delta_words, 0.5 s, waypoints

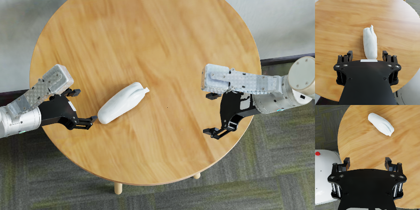R 113 875 300, -58 81 8, 12 -1 99, 69. L -170 949 342, 60 70 40, 55 1 -84, 68. Camera 1056, 0 94 34, 100 0 0

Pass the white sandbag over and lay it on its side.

R right 0 tipaway 0 close 1 L left 3 up 4 near 1 tipaway 0 open 1
